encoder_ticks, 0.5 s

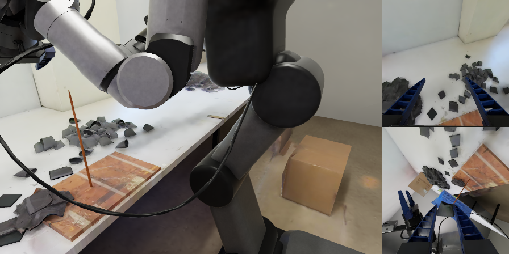R joints -34 -28 53 -115 -46 43 35, 283 172 218, 19 84 -51, -78 -19 -60, 40. L joints -8 15 31 -127 -137 -83 -62, 441 311 264, 79 -23 -57, -30 -95 -3, 102. Camera -209 598 352, 44 -81 -39, -88 -48 0
1657,1732,2649,737,1527,2540,2447,40,1962,2220,2404,603,490,1102,1344,102

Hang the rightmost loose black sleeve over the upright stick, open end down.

1595,1735,2657,767,1436,2463,2689,0,1962,2220,2404,603,490,1102,1344,102
